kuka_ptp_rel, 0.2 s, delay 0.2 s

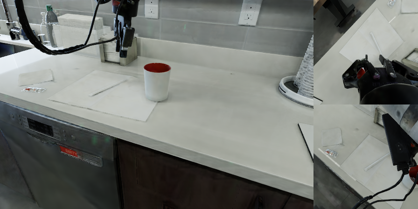R joints -12 30 2 -78 7 104 29, 681 -94 155, -7 15 -99, 66 75 6, 49. Camera 139 -476 352, 78 35 -52, 43 -90 2

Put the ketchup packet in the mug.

PTP_REL {A1 1.73, A2 -2.14, A3 1.47, A4 -5.95, A5 3.81, A6 2.77, A7 5.74}
GRIP(56.8)
